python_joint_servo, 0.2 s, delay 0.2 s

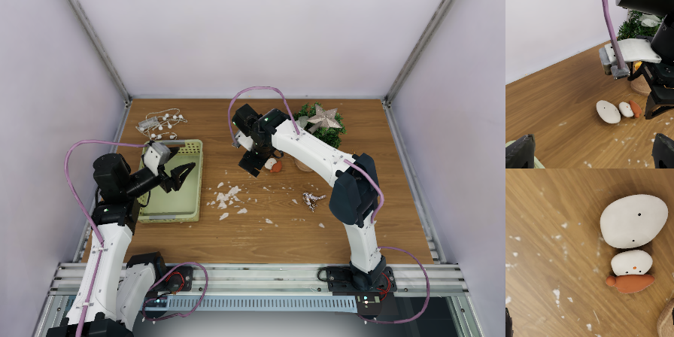R joints 44 121 112 -68 8 -12, 348 0 127, 25 6 -97, 80 -58 18, 88. L joints 8 45 33 -5 52 14, 273 211 251, 70 -69 -18, -71 -71 0, 66. Camera -112 19 849, 51 0 -86, 0 -100 0
right.servo_j([0.767, 2.105, 1.961, -1.195, 0.136, -0.208])
right.gripper.move(0.088)
left.servo_j([0.145, 0.790, 0.571, -0.082, 0.909, 0.241])
left.gripper.move(0.066)

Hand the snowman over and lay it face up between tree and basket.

right.servo_j([0.766, 2.112, 1.972, -1.205, 0.131, -0.214])
right.gripper.move(0.089)
